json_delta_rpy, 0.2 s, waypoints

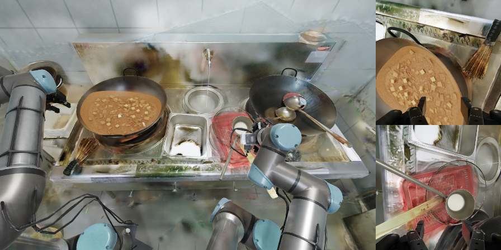R 365 -320 320, 54 -9 -84, 84 1 54, 61. L 493 545 405, 30 -26 -92, -21 92 -34, 55. Camera -75 -14 965, 63 -1 -77, -2 -100 0

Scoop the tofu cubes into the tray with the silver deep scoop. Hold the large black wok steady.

{"right": {"position": {"x": -1.4, "y": 19.7, "z": -41.0}, "rotation": {"roll": 15.2, "pitch": -1.3, "yaw": -24.1}, "grip": 0.60}, "left": {"position": {"x": 44.4, "y": 59.3, "z": -20.9}, "rotation": {"roll": -7.1, "pitch": 5.0, "yaw": 2.7}, "grip": 0.52}}
